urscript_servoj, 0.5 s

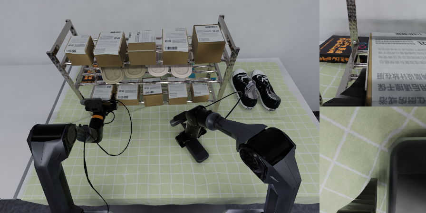R joints 30 117 -74 1 50 0, 325 -106 12, 0 0 -100, 51 -86 0, 84. L joints -1 124 -50 0 -66 -1, 522 303 97, 100 1 -9, 1 -100 1, 90. Camera -5 7 749, 58 3 -82, 0 -100 -3
servoj([0.5303, 2.0351, -1.2828, 0.0099, 0.8732, 0.0086]) # right
rq_move(40) # right
servoj([-0.0220, 2.1700, -0.8773, -0.0045, -1.1555, -0.0138]) # left
rq_move(25) # left

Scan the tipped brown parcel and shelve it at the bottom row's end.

servoj([0.5298, 2.0201, -1.2768, 0.0099, 0.8736, 0.0083]) # right
rq_move(38) # right
servoj([-0.0216, 2.1635, -0.8621, -0.0041, -1.1730, -0.0119]) # left
rq_move(24) # left
